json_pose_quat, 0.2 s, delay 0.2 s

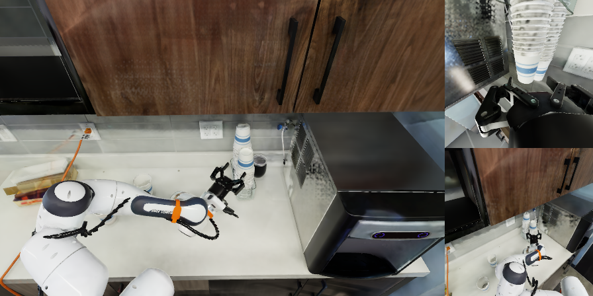R 579 -294 252, 73 -63 26, 65 76 -1, 89. Camera -125 -215 1043, 72 -2 -69, -3 -100 -1
{"arm": {"position": [0.579, -0.294, 0.252], "rotation": [0.744, 0.207, 0.570, -0.280], "gripper": 0.089}}

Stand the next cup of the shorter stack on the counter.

{"arm": {"position": [0.622, -0.334, 0.244], "rotation": [0.743, 0.209, 0.572, -0.278]}}
